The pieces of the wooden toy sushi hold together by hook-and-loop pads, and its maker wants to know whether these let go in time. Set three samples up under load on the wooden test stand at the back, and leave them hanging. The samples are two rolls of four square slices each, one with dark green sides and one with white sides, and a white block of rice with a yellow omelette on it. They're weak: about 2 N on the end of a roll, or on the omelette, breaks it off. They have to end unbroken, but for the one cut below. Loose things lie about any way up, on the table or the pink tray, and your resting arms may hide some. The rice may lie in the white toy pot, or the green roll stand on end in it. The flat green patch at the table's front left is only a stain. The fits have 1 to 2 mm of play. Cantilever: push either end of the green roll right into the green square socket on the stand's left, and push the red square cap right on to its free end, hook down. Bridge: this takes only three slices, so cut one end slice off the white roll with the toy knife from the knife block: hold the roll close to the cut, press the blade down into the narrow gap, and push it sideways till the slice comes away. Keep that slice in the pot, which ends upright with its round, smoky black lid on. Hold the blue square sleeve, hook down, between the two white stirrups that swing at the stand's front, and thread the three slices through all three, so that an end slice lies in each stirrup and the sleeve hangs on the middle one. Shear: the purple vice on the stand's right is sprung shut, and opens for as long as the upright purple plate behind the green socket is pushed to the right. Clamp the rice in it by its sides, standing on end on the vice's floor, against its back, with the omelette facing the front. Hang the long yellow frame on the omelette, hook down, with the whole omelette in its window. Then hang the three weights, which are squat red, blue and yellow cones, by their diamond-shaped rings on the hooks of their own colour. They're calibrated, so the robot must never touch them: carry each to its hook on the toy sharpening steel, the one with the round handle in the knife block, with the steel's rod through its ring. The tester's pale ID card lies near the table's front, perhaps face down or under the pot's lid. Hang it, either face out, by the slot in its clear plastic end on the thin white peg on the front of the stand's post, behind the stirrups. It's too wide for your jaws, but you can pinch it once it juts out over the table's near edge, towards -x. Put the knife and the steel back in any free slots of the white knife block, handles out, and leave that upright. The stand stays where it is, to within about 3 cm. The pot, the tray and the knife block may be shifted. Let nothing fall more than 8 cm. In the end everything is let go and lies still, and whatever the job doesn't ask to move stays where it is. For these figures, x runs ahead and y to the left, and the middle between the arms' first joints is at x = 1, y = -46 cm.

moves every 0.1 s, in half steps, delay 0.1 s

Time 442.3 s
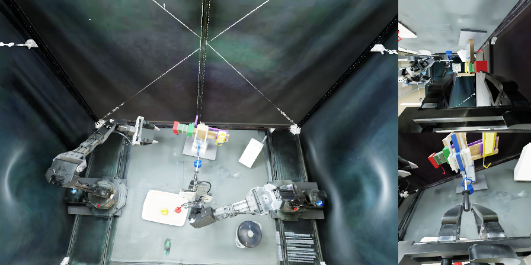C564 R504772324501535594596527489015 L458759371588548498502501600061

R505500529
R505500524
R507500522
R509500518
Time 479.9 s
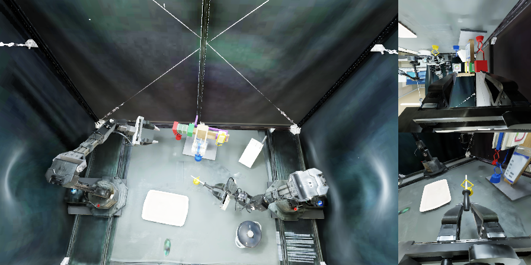C564 R522783314413530538543512589014 L458759371588548498502501600061

R554496547520490490490
R558496549524486489490
R548498544521490491490
R551496547524490492490
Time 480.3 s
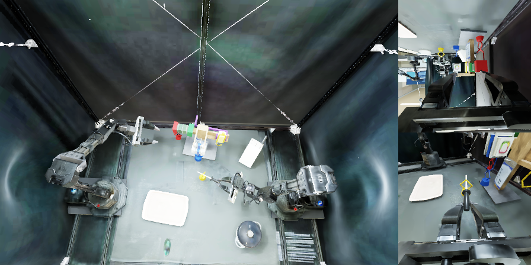C564 R531782322412531535536497593014 L458759371588548498502501600061

R555494546526486491490
R561492557527490489490
R559492558529492488490
R557494555529492488490
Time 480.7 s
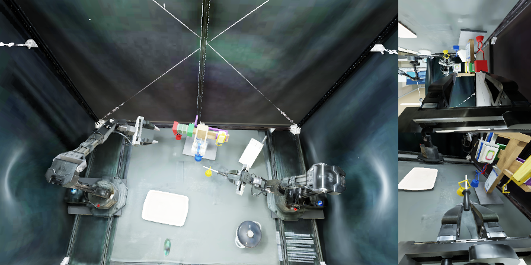C564 R540780330410530533528480594014 L458759371588548498502501600061

R558496556527494487490
R561498557527498487490
R564500557526502485490
R542504536517502489490
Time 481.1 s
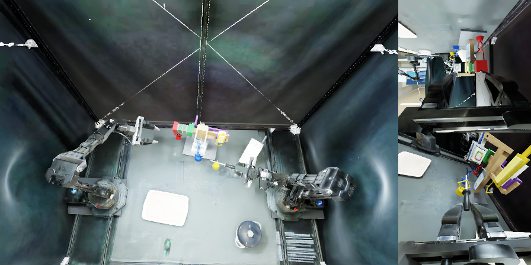C564 R550778340411530535522461589014 L458759371588548498502501600061

R545504539516506488490
R548504539517506487490
R542504538513508490490
R538504536512510493490
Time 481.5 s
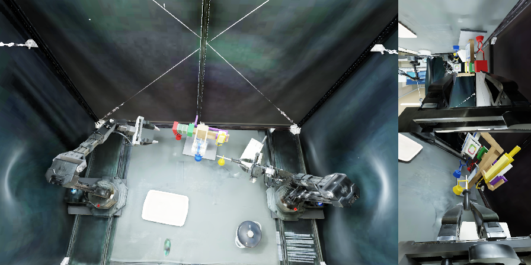C564 R558777347414531541521448583014 L458759371588548498502501600061

R533502530512508493490
R533500533511510494490
R529500531512510496490
R522500526510510497490
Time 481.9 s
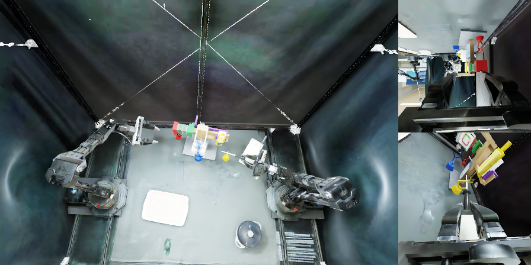C564 R564777352417531547520439576014 L458759371588548498502501600061

R520500523509510498490
R516502518504510499490
R515504519503510500490
R513502517503508500490
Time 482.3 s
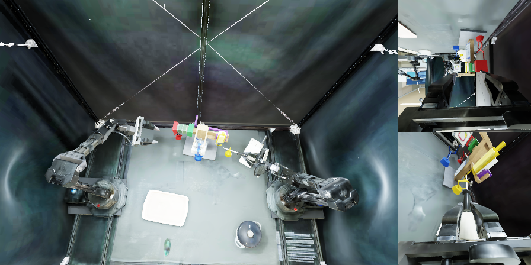C564 R566776355419529552521432570014 L458759371588548498502501600061

R515504519506510501490
R515504519506510501490
R510506513501508502490
R507506510497506502490
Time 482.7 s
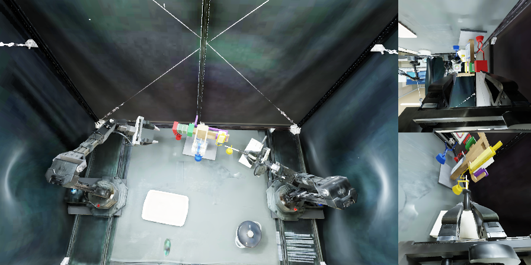C564 R568775357421526555522428565015 L458759371588548498502501600061

R506508505494506502490
R506508505494506502490
R506508505494504502490
R504506505496504501490
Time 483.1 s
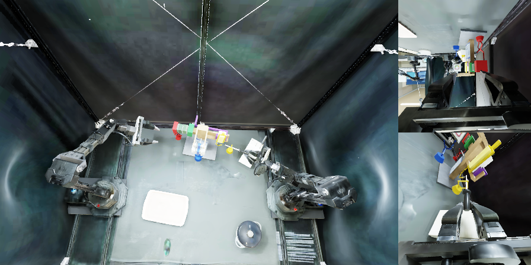C564 R568775358421526556522427565015 L458759371588548498502501600061

R504508505494506502490
R502506503494504502490
R502506503494504502490
R502506503
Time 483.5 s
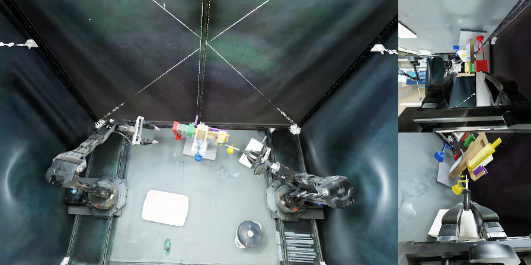C564 R568775358422527557522427565015 L458759371588548498502501600061

R501504502495504504490
R502506503495504504490
R501504504495504504490
R501506502
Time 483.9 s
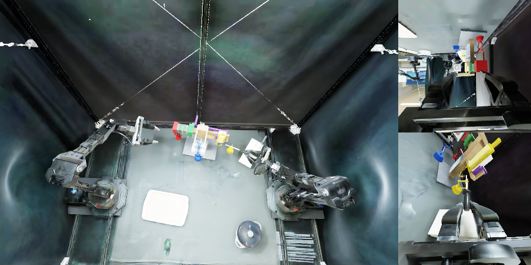C564 R569775358422526557523427565015 L458759371588548498502501600061

R502508503494504502490
R501506502
R501506502
R501506502
R501506502
R501506502
R490506507498498501490
R480506510498492501490
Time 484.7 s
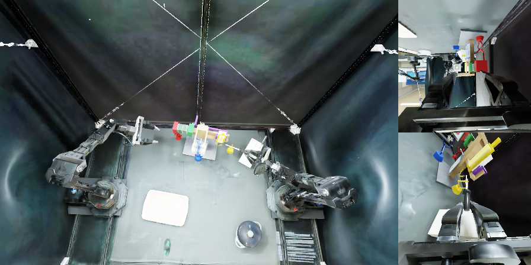C564 R569775358422526557523427565014 L458759371588548498502501600061

R472504516500488500490
R469500522503490500490
R470500523501490502490
R473502521501492502490
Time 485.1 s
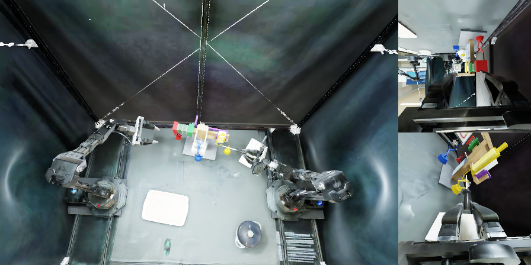C564 R564776359419527551516426565014 L458759371588548498502501600061

R479500516
R484500515498496504490
R484498515498496504490
R484498515497496502490
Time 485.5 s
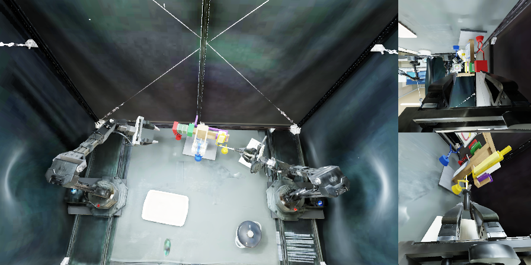C564 R561776360416527547513425565014 L458759371588548498502501600061

R485500517495498504490
R483502518495496504490
R487500515
R493498513
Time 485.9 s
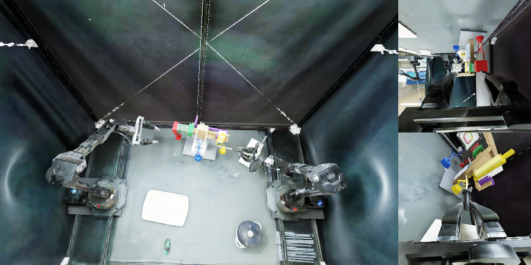C564 R559776361414527543509425565014 L458759371588548498502501600061

R498498514496504505490
R500500513496504505490
R500500513495504504490
R500500513497504502490
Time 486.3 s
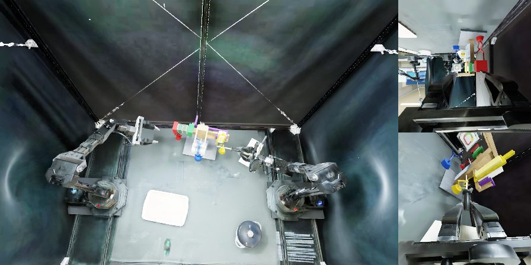C564 R558776361414527543509425566014 L458759371588548498502501600061

R498498514497506502490
R500498513498506504490
R500496513498504504490
R499496511498504504490
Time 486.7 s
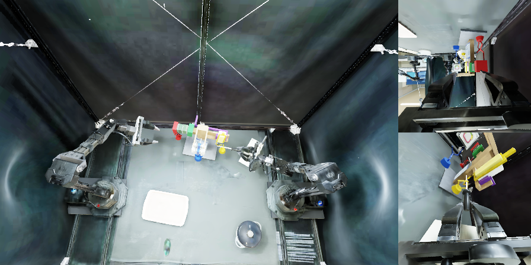C564 R559777362414527543509425566014 L458759371588548498502501600061

R497498510498504504490
R499498511496504505490
R497498510498504504490
R497500510
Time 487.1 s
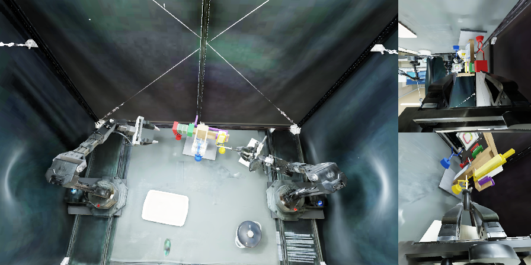C564 R558776362414527543510425565014 L458759371588548498502501600061

R497500510
R499500508
R499500508
R499500508
R499500508
R496498511
R493496513498502501490
R493496513
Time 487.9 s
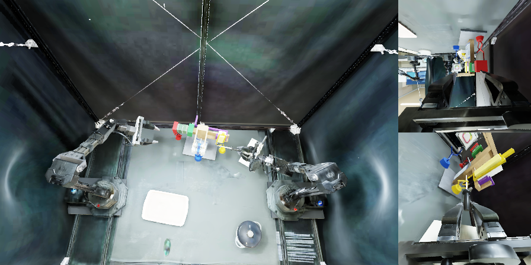C564 R558776362414527544510425565014 L458759371588548498502501600061

R494494512
R494496509
R496496508498502504490
R496496508498504504490
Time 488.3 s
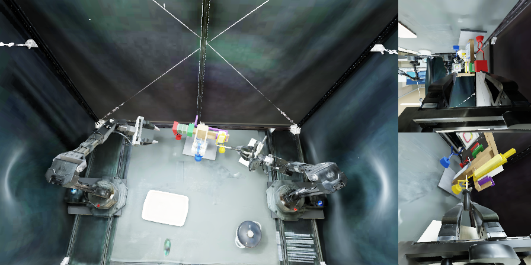C564 R558776362414527543509424565014 L458759371588548498502501600061

R497496510496504505490
R496496508496502505490
R496496508
R496496508498504504490
R496496511498504504490
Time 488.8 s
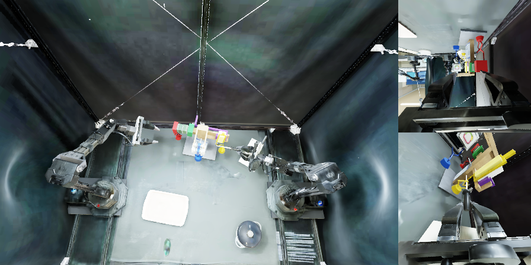C564 R558776362414527543508424565014 L458759371588548498502501600061

R497496510498504504490
R497498510
R497498510
R497496512
R495494516
R492494516
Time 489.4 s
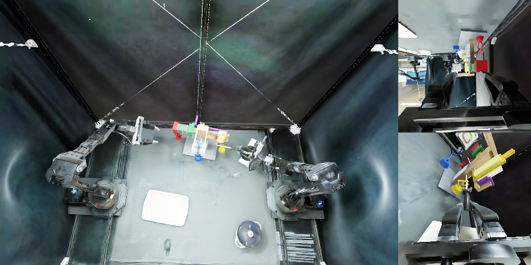C564 R558776363414527543509424565014 L458759371588548498502501600061

R489496516496504505490
R487498515495504504490
R484500512495502504490
R484504509495502504490
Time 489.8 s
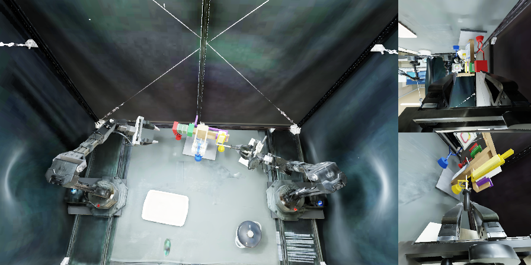C564 R557775364414527544509424564014 L458759371588548498502501600061

R484506509495504504490
R486508511496504505490
R486508511
R486508511
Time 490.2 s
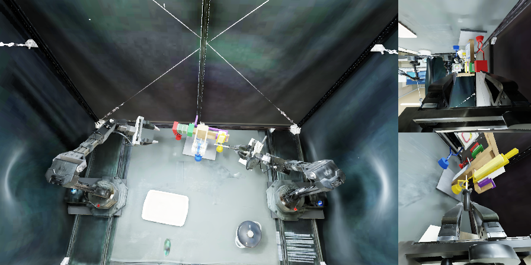C564 R555777364414527543509425565014 L458759371588548498502501600061

R486508511
R490506510
R492500509
R494498509
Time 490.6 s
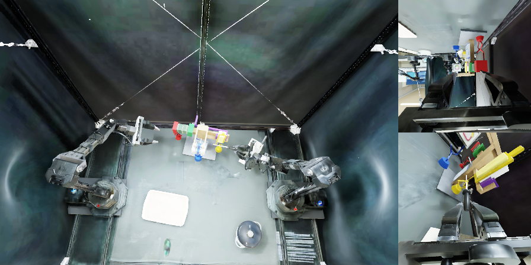C564 R554778364414527543510425565014 L458759371588548498502501600061

R494498509
R494498509
R496498508
R496498508
R494498509
R494498509
R495500506
R495500506
R495500506
R496500508
R496500508
R496500508
R496500508
R494504505497502500490
R491506504
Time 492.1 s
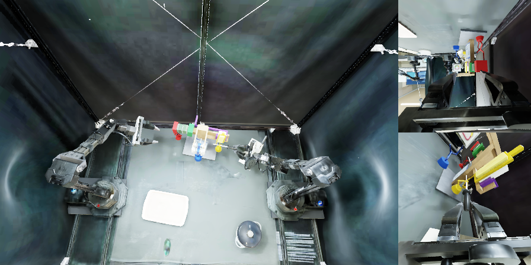C564 R554778365414526544510425565014 L458759371588548498502501600061

R490512500496502498490
R492512499
R494514499498504497490
R497514500
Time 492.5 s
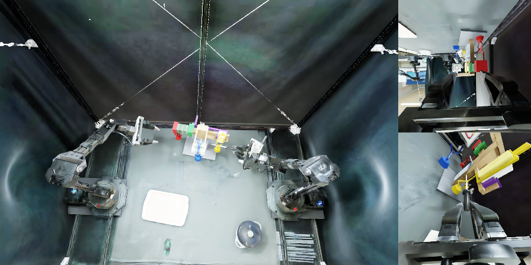C564 R552779365415528544510426566014 L458759371588548498502501600061

R497516500
R497516500498504497490
R499516498
R498516497498504497490
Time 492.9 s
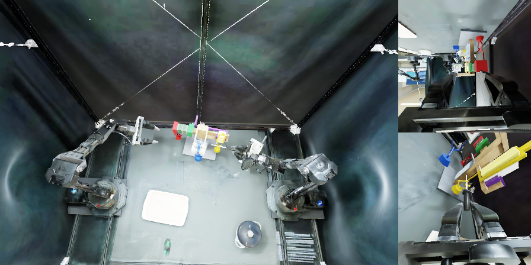C564 R552781365416529545510426566014 L458759371588548498502501600061

R500516497498506497490
R500516497498508497490
R501514494496508495490
R504516492495510494490
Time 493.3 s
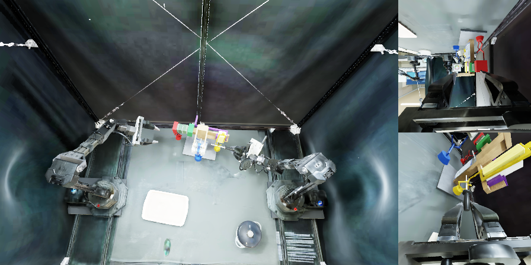C564 R551783365418530548511425565014 L458759371588548498502501600061

R506514491495510494490
R504508492496510495490
R505508494498510497490
R505508494498510497490
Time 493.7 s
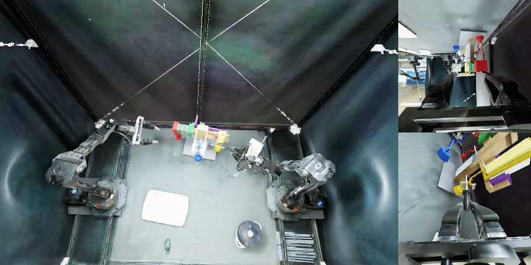C564 R551784365421533552513426566014 L458759371588548498502501600061

R506508495498510497490
R507508492496510495490
R517502487496508495490
R530498480495506494490
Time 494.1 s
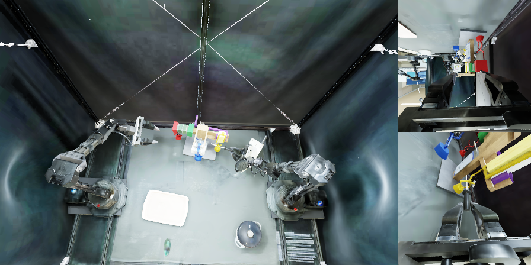C564 R551785364425534556515426566014 L458759371588548498502501600061

R540494480495506494490
R544494479495508494490
R546494478497506492490
R547494476497506492490
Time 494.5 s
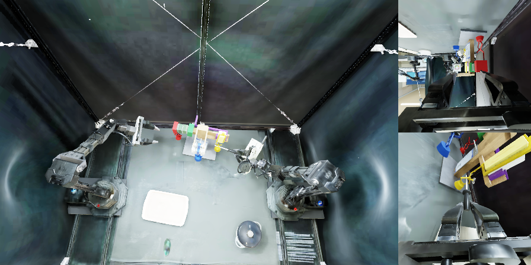C564 R556783361427538557514426566014 L458759371588548498502501600061

R543496480497504492490
R538498484497502492490
R529496488500496493490
R523496490502492493490
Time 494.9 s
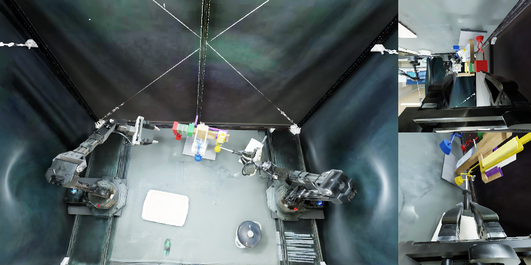C564 R561780358429540558512426566014 L458759371588548498502501600061

R520496493504490495490
R518496494504490495490
R518498494504490495490
R517496492504490492490
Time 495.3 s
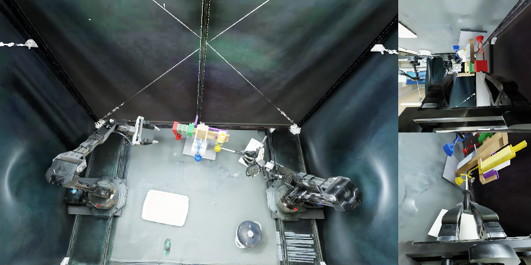C564 R564778357426540554505423564014 L458759371588548498502501600061

R516494495505490494490
R516494495505490494490
R516490498505488494490
R513486500505488494490
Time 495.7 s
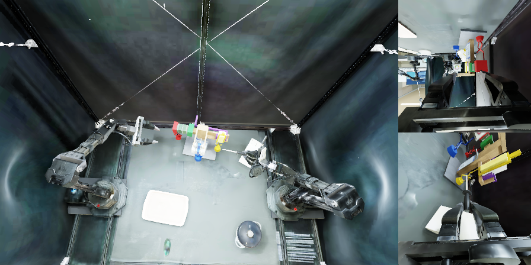C564 R566776356423540550498420561014 L458759371588548498502501600061

R514480505507486492490
R512476509508486491490
R514472512510484490490
R514468512511482489490
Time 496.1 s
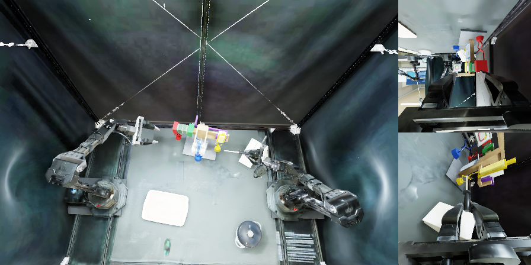C564 R568773356421542545489418556014 L458759371588548498502501600061

R518464517511478484490
R520462520508476481490
R524458525507474477490
R526456528508472474490
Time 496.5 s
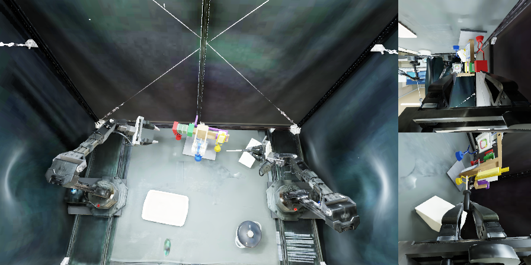C564 R571767358419547536473417548014 L458759371588548498502501600061

R531452534508470471490
R532452538505470471490
R534452542504470469490
R534452547504470469490
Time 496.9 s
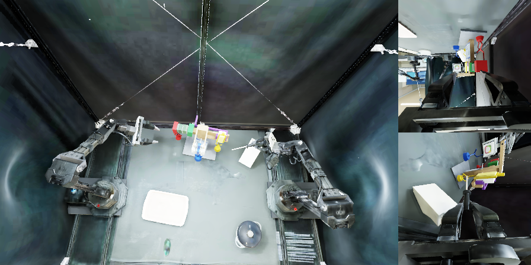C564 R576758362423560523450421536014 L458759371588548498502501600061

R533454550506470468490
R533456553506470468490
R533458553506472468490
R530460552506472468490
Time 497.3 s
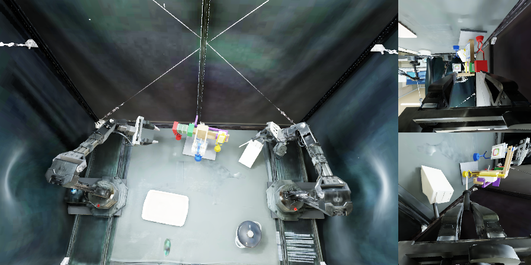C564 R581751370433574511429433521014 L458759371588548498502501600061

R525468549506472468490
R518478544505474471490
R512486531504480479490
R506492528504482482490
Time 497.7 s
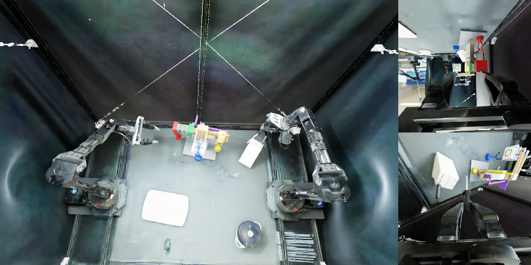C564 R586746377447585503415447508014 L458759371588548498502501600061

R505498526504482482490
R503500523504482482490
R502498519503486488490
R501500517504488489490
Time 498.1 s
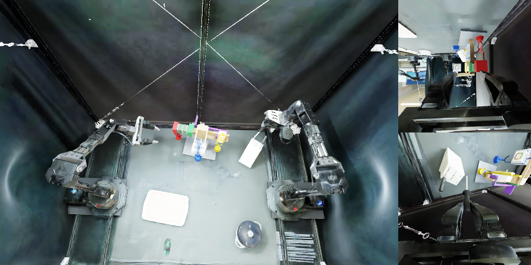C564 R588746380457590499410457498014 L458759371588548498502501600061

R501504517505486486490
R498506517503484485490
R497504515504488489490
R497500512504494495490
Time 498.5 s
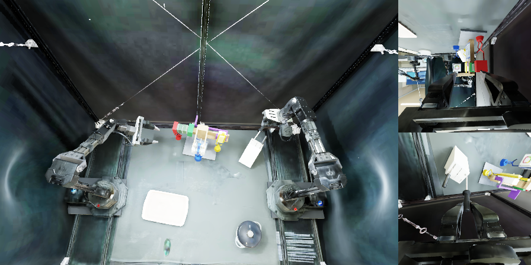C564 R589747383465594497407465491014 L458759371588548498502501600061

R499498508
R496498505
R496496505
R495496504
R495496504
R496496505
R496496505
R495496504
R495496504
R496496505
R496496505
R495496504
R491500504502498499490
R490502503500496497490
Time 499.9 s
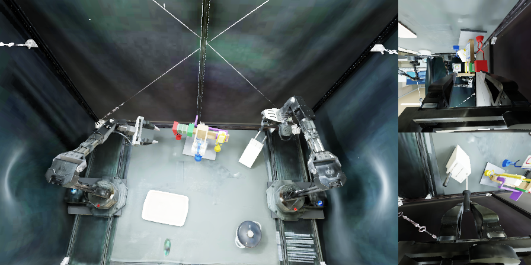C564 R589748383467594496406467489014 L458759371588548498502501600061

R485506504500496497490
R485506504500496497490
R485506504
R486504505502498496490
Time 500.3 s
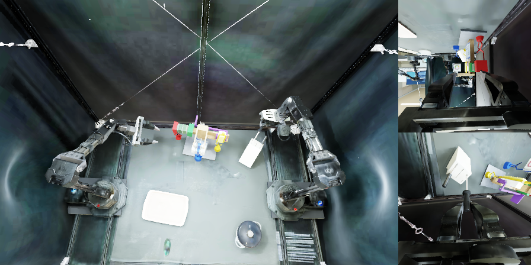C564 R587749383469595495406469487014 L458759371588548498502501600061

R491502504
R492500503
R496498505
R495496506
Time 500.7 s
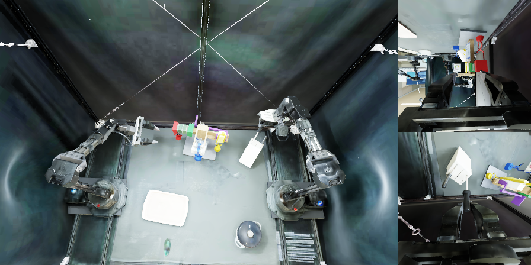C564 R586750383471596494405470486014 L458759371588548498502500600061

R495496506
R495496506
R495496504
R495496504
R496498505
R496498505
R497498502
R497496502
R497498502
R497498502
R497498502
R497498502
R497498502
R497498502
R497498502
R498496501
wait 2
R500500500
hold
R500500497
R501500494
R500504493
R498506491
R499508488
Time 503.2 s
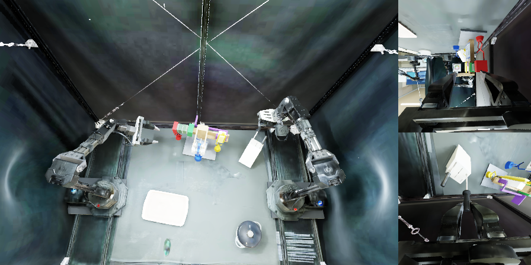C564 R586750383471596495405470486014 L458759371588548498502500600061

R499508488
R497508487
R499510488
R497508490
